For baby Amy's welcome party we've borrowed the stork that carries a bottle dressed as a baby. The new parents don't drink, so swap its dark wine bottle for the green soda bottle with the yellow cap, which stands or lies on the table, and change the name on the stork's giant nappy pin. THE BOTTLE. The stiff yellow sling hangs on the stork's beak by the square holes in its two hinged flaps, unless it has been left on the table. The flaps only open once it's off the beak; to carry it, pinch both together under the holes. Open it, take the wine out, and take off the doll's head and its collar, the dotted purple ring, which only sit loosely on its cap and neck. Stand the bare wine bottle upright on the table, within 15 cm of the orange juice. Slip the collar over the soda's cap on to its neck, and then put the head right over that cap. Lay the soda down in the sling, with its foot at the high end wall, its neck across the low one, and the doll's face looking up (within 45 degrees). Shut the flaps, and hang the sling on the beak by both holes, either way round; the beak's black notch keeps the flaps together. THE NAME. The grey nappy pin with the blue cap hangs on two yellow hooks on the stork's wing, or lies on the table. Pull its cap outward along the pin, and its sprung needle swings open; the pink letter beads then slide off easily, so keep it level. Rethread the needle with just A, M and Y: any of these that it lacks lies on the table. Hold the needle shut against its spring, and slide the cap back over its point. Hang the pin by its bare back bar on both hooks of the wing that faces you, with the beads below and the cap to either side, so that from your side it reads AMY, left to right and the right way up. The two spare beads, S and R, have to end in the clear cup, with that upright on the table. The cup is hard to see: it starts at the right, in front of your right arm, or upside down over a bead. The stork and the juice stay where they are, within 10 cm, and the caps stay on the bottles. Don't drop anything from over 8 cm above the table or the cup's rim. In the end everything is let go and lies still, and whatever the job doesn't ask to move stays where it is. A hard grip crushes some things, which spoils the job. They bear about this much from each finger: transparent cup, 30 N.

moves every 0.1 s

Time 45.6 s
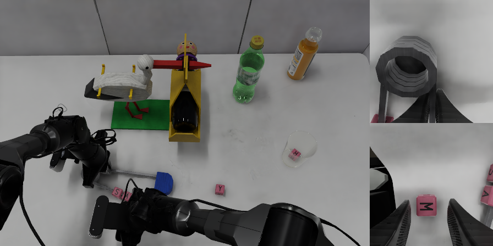C562 R461709290463593506512499599035 L447718326517599496514501599006

R509483541501517507500
R506496548502520508500
R503505544502518508500
R501509530503512506500
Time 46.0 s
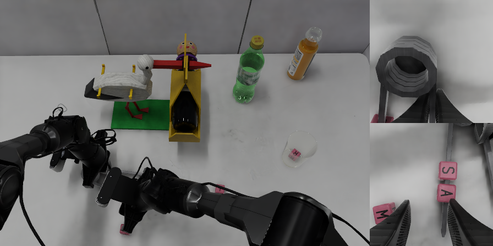C562 R463708304457589515533500595035 L447718326517599496514501599006

R501512519502507503500
R501508509501503501500
R502505504
R501502502
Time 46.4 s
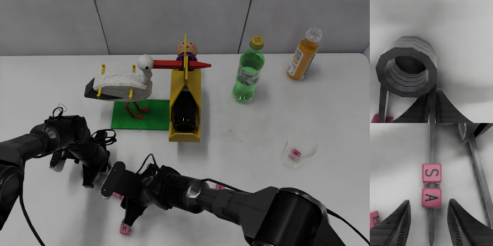C562 R463710307457589517537500593035 L447718326517599496514501599006

hold
hold
hold
R497508502
R493516504
